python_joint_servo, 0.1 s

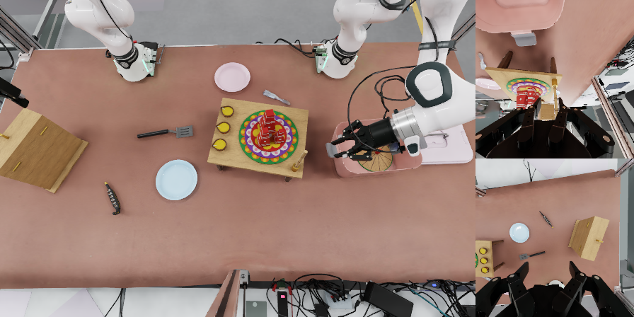R joints 1 -5 -8 -91 1 85 0, 515 -578 514, 0 3 -100, -12 -99 -3, 89. L joints 1 4 -3 -120 -55 118 -63, 570 347 306, 8 -72 -68, 100 4 7, 43. Camera 869 35 1046, -34 -2 -94, 0 100 -2
right.servo_j([0.015, -0.089, -0.134, -1.586, 0.023, 1.491, 0.007])
right.gripper.move(0.089)
left.servo_j([0.025, 0.075, -0.059, -2.094, -0.952, 2.059, -1.096])
left.gripper.move(0.043)

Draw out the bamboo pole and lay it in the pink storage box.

left.servo_j([0.008, 0.131, -0.086, -2.041, -1.073, 2.036, -1.137])
left.gripper.move(0.042)
